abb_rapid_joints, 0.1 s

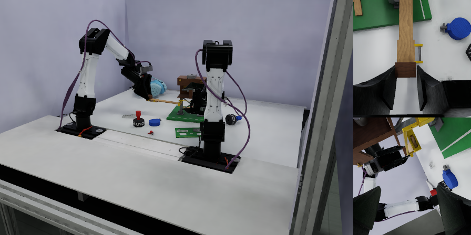R joints 19 81 21 36 -34 92, 276 -78 123, 54 77 -34, -41 -11 -91, 90. L joints -3 107 73 -52 61 82, 336 160 90, 0 -87 -49, -100 -3 6, 30. Camera -878 -591 513, 84 41 -36, 44 -90 0
T_ROB_R: MoveAbsJ [18.8,80.7,21.4,35.9,-33.5,92.4], vmax, fine, tool0;
T_ROB_R: g_MoveTo 90.0;
T_ROB_L: MoveAbsJ [-2.7,106.9,72.6,-51.7,60.7,81.8], vmax, fine, tool0;
T_ROB_L: g_MoveTo 30.4;

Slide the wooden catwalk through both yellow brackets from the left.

T_ROB_R: g_MoveTo 90.3;
T_ROB_L: MoveAbsJ [-4.9,107.0,71.3,-47.6,62.9,77.8], vmax, fine, tool0;
T_ROB_L: g_MoveTo 14.5;
